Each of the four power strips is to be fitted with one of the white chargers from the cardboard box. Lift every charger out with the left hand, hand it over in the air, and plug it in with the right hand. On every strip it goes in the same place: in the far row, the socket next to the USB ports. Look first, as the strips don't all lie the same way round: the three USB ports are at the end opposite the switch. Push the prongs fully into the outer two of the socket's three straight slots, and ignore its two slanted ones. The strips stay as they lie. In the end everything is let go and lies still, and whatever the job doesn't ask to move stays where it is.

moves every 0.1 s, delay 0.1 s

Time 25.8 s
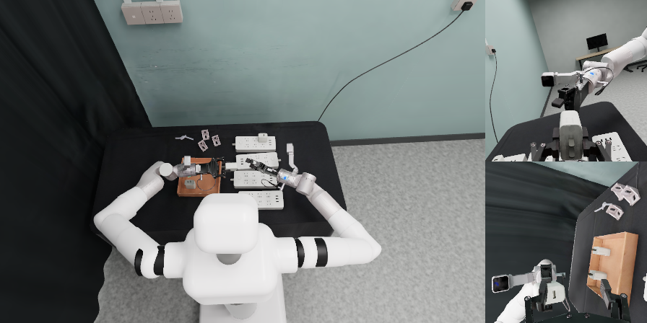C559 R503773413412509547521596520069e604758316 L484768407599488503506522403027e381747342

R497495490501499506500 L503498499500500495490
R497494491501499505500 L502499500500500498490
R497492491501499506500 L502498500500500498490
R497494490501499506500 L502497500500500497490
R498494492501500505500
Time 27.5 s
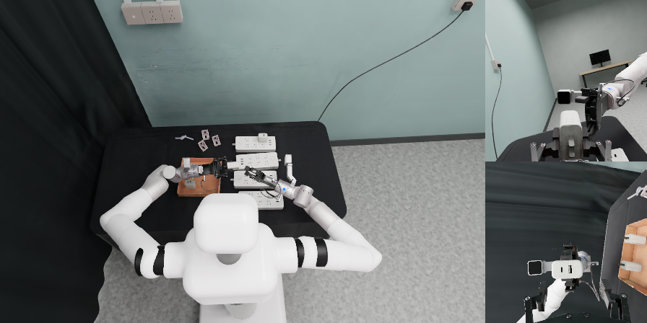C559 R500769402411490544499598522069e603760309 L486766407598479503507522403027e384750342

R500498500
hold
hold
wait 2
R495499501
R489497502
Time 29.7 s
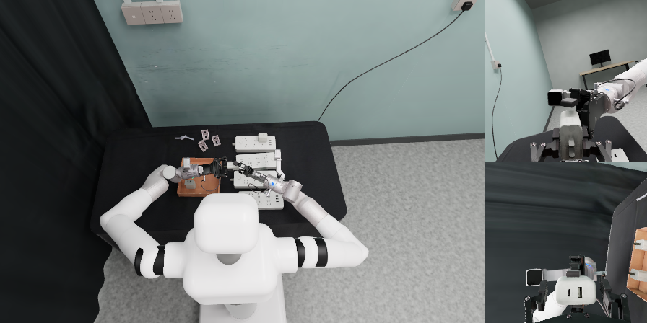C559 R488766407411489544500597523069e596767315 L486766407598479503507522403027e384750342

hold
hold
hold
hold
R500500500501500501460
R500500500501500500460
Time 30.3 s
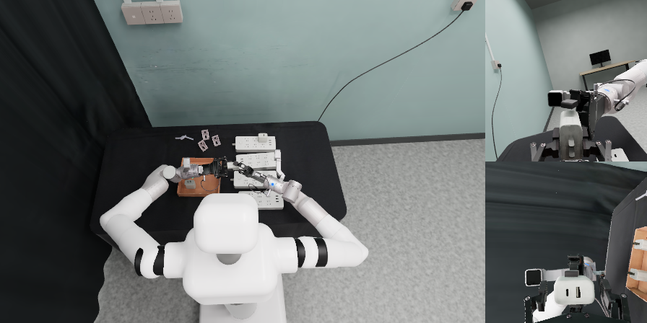C559 R488766407411489544499597523064e596767315 L486766407598479503507522403027e384750342

R500501500500500500460
R500500500500500500460
R500500500500500500460
R500500500500500500460
hold
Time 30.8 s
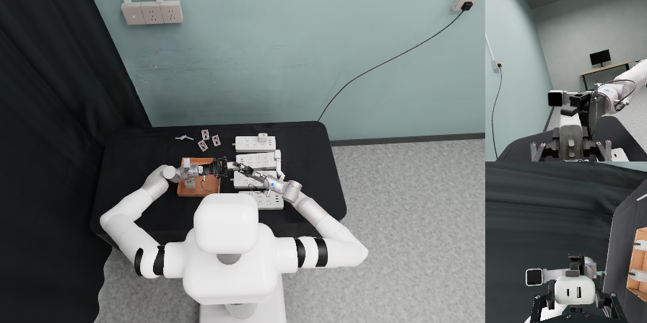C559 R488766407411489544499597523047e596767315 L486766407598479503507522403027e384750342

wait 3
L500500500500500500521
L500500500500500500521
L500500500500500500518
L500500500500500500506
hold
hold
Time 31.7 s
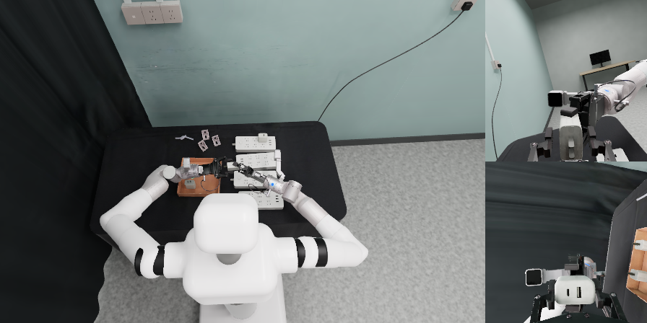C559 R488766407411489544499597523047e596767315 L486766407598479503507522403047e383750342

hold
R501499500 L494502500
R503499500 L488503500
R506499501500500499490 L477508501500499503500
R509499503500500498490 L470511500499499505500
R510501507500501494490 L467513502498499509500
R510503510500502490490 L468514503498498513500
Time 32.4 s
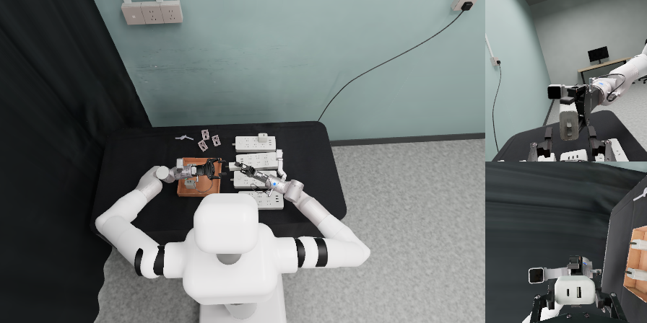C559 R491767407410492544502597522047e597766315 L477769407599483502506522403047e380748340

R508505514501502485490 L472514503498498517500
R506507517501502482490 L477514502497499519500
R505506519501502482490 L480512502498499519500
R504507518501501481490 L480512502498498519500
R504508518501501481490 L479512502497498520500
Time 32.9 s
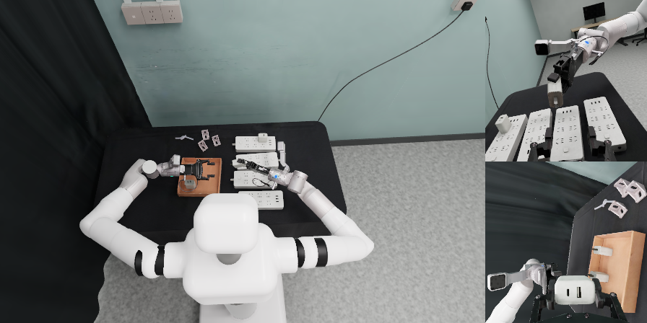C559 R495773415414519547532593520047e599761321 L465777408599514505502519402047e373739336

R504508519501502481490 L479512502497499520500
R504509519501502481490 L480511503498499519500
R504508519501502481490 L480512502498499519500
R504508520501502481490 L480512502497499519500
R503508520500502481490 L480512502497499519500
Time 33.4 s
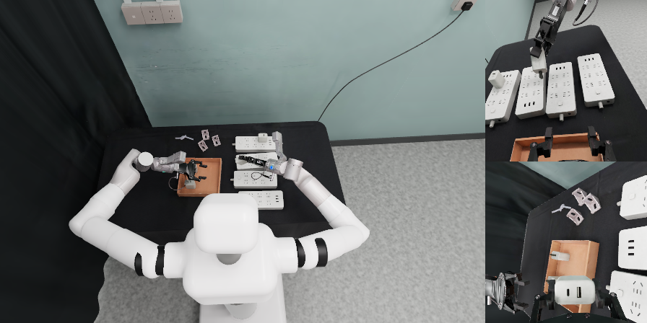C559 R498780424428549550563575517047e597759332 L455784409587548505498514401047e369731334

R503508521500502481490 L480512502497499519500
R503508520501502481490 L480512502497499520500
R503508520501502481490 L481511502498499520500
R503509520500502481490 L482511502498499519500
R503508520500502481490 L482512502497499519500
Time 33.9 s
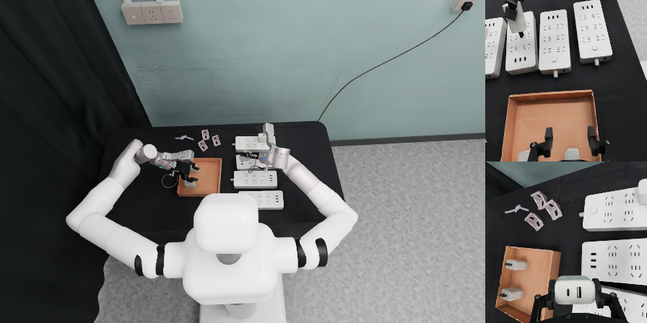C559 R502787433453571552587548513047e588757346 L444791410564576504496509400047e369726336

R503509520501502480490 L482512502497499519500
R503509520501501480490 L482511502497499519500
R503510520500501481490 L481512501497499519500
R503512518500502484490 L484510501498500516500
R502513514500502487490 L488508501498500513500
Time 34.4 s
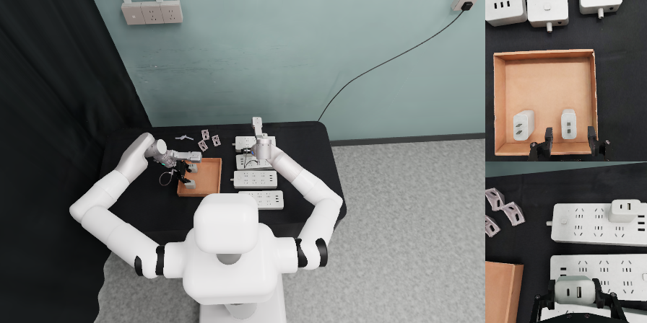C559 R505794443482584552598516509047e576753358 L434797411535594501497503400047e372721342

R502510509500501491490e490486513 L492506501498499509500e507486510
R501508506500500494490e497485510 L495504501499500505500e505485508
R503507505501500496490 L493502502500500504500
R502507504501501497490 L495501501500499503500
R500507502 L496502501500499503500
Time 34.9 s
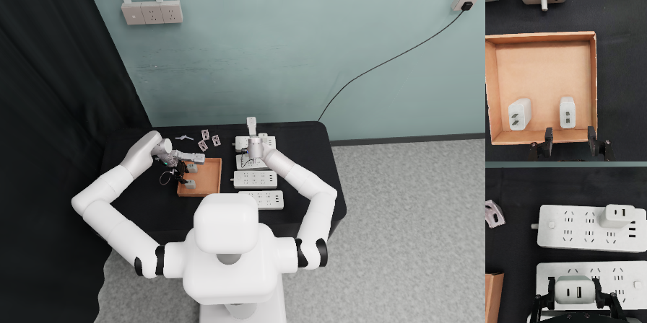C559 R506799446493585552600503508047e571749363 L431799412524597500497500400047e375717346

R500506502500500498490e499492505 L497502500
R500506501e501490505 L498501500e503490503
R502504502 Le503489503
R502505501 L497500501
R501503501
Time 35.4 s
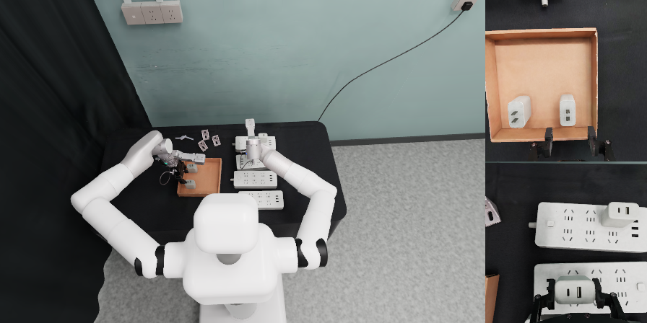C559 R505802447495585552600501508047e571747364 L431800412522598500497500400047e376714346

hold
hold
hold
hold
hold
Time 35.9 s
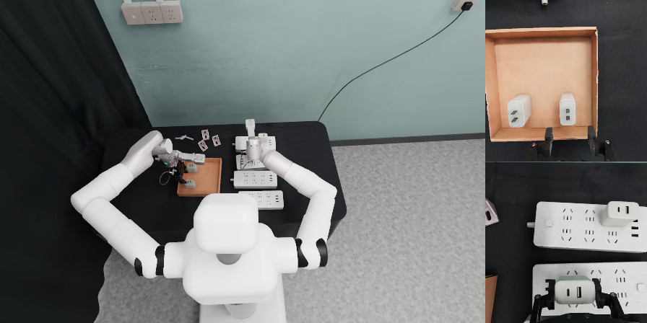C559 R506803447495585552600501508047e571747364 L430800412522598500497500400047e376714346

hold
R501502501 L501508501
R502505502499499499490 L502515501
R502506501 L503526498
R501504500 L503529498
R500502500 L503527497
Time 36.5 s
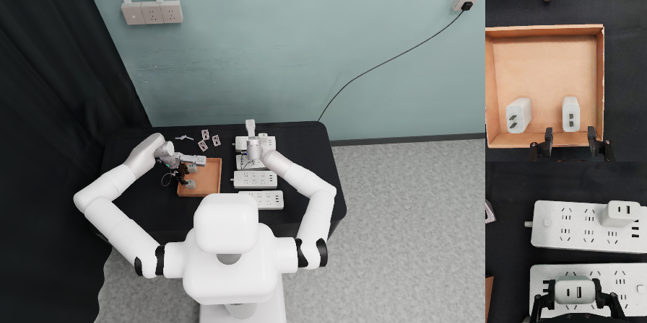C559 R506805447496586551600500508047e570747364 L431806413522598501497501400047e377716348

R500502500e503492503 L502517498
R500502500e503491503 L503513498
R502500501 L503513499e505501505
R501501500 L503513498e505501505
L501511499
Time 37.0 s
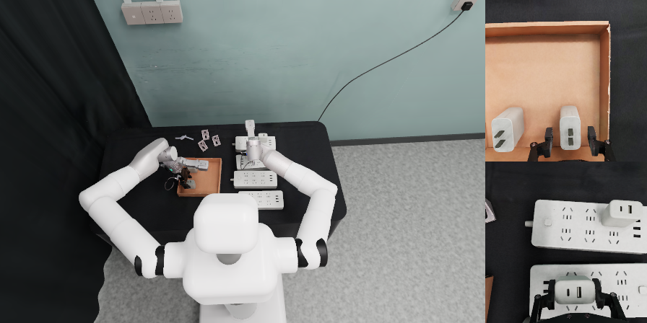C559 R506805447496586551600500509047e571745365 L432815412522598500497501400047e379719350

L502508500
R501502500 L502508498
R501503499e503493502 L501507499
R501503499e503492502 L501505499
R500500500 L501503499
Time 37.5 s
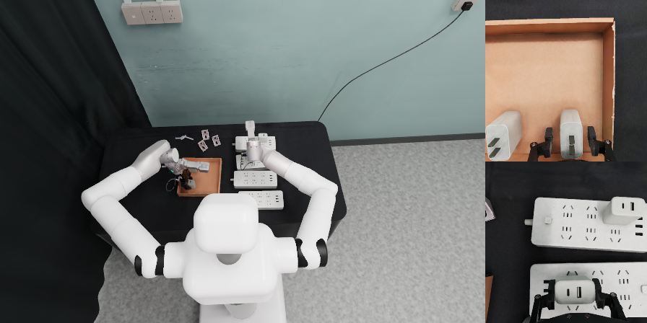C559 R506807447495586551600500508047e571744365 L433818412521598500497501400047e380720351

hold
R498500500
R499501500
R500502501
hold
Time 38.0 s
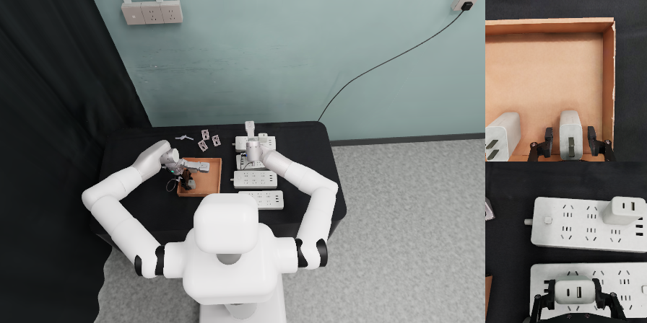C559 R506807447496586551600500509047e571743365 L433819412521598500497500400047e380720351

Re501495501
Re501495501
hold
hold
hold
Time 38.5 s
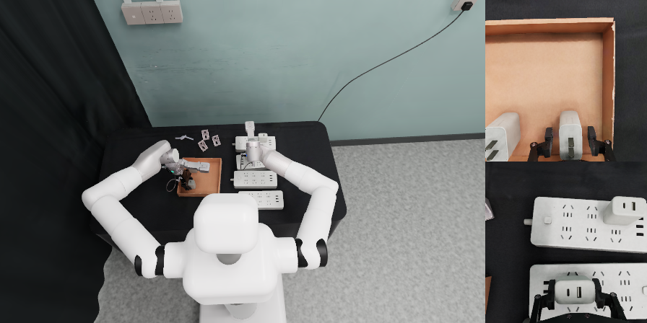C559 R506807447496586551600500509047e571743366 L433819412522598500497500400047e380720351

hold
R500501500 L500500500500499501460
R500503500 L500500500500499501460
R500506500 L500499499500500500463
R500508499 L500499500500500500473
R500508499 L499500500500500500473
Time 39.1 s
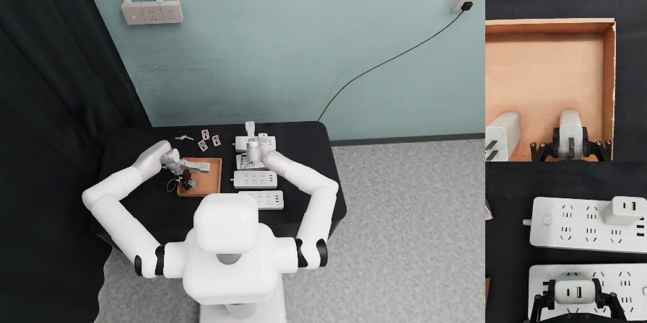C559 R506808447496586551600500508047e571743366 L433819412521598500498500400027e380720351

R500506499 L499500500500500500473
R500505499
R499504499
R499503499
R499502499
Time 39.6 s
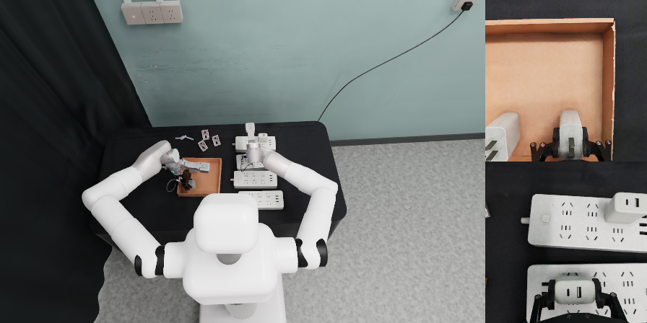C559 R506810447496586551600500508047e571744365 L433819412521598500497500400027e380720351

R500502499
R500502499
R500502499
R500502499
R500502499
R500502499
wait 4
R500501499500500500524 L500494500
R500501499500500500523 L500489500
R500495497500500500521 L501477501500500498490
R499485498501500501506 L502467501501500496490
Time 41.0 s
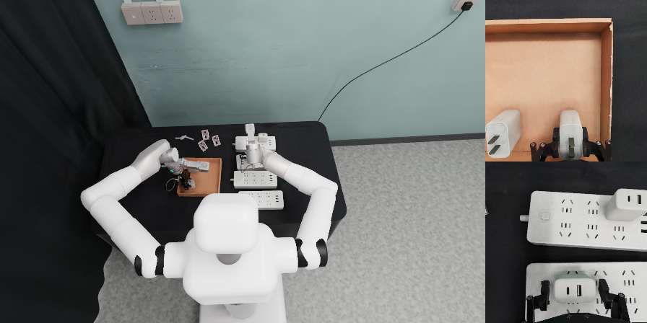C559 R506811446496586551600500508066e571744365 L432816412521598499498500400027e379719350

R499486500 L502475503502500497490
R499479498501500502500 L507473501502500493490
R500471493500500504500 L511466498501501489490
R498465490501499509500 L515465501503501484490
R499466487502499512500e529487490 L520471501504501481490
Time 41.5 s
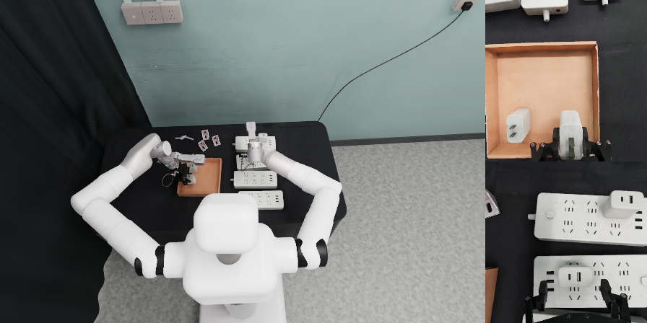C559 R506803443492586550600505509069e576742364 L436801412534594501497502400027e375716345

R499474484502499516500e533492484 L522480499504501481490
R499480484502498518500 L525485498503501481490
R500485482500498519500 L526487496502501480490
R500485482500498519500 L525487497503501480490
R500484482501499519500 L524487498503501481490
